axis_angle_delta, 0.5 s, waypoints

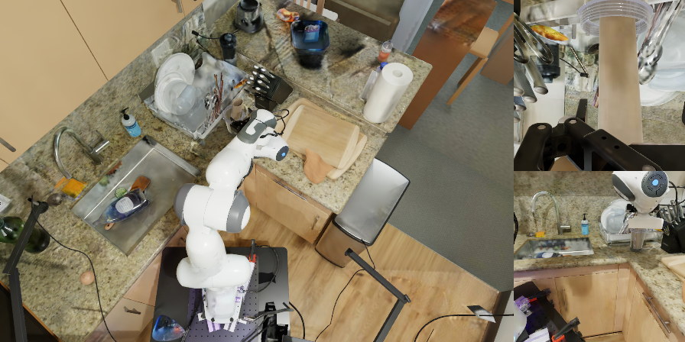R 686 -72 417, 79 51 -34, -55 84 -1, 89. Camera -203 -154 1617, 45 0 -89, 0 -100 0

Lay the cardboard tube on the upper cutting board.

position: 5.4 2.4 -2.3; rotation: -0.81 0.42 0.42 1.0; gripper: 8.8
